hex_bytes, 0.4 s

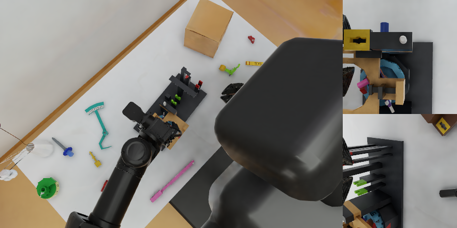R 194 871 250, -69 71 12, -39 -23 -89, 17. L -38 910 91, 0 100 0, 61 0 79, 32. Camera 1049, 0 98 20, 100 0 0

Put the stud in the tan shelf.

8454F969095F849E7DCDB7F77FB618806800806A05
